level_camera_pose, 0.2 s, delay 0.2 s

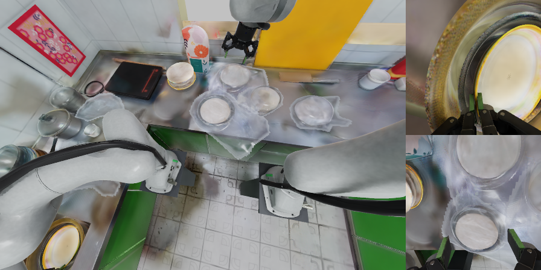R 114 466 589, -21 98 5, 95 21 -25, 88. L -797 820 -377, -19 94 27, -54 -33 77, 6. Camera 924, -8 92 38, 100 9 0
R528617397479598505595521475088 L301705156481594527446467577006

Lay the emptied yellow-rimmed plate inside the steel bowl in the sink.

L301704156484596523445472579020
